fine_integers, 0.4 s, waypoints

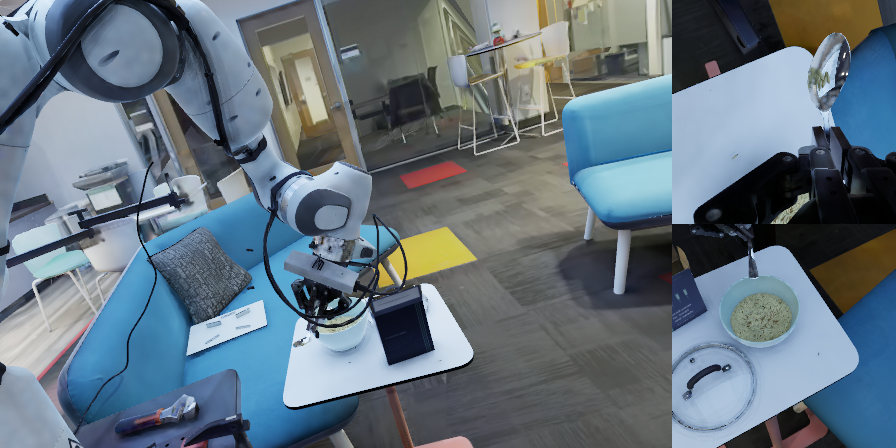R 375 308 141, -49 10 -87, -72 52 46, 5. Camera 362 -460 601, 15 93 -32, 93 -24 -28
37482,30839,14060,12932,-23754,-4626,538

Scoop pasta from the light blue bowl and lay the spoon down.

36716,29605,13014,8513,-26353,-5775,0
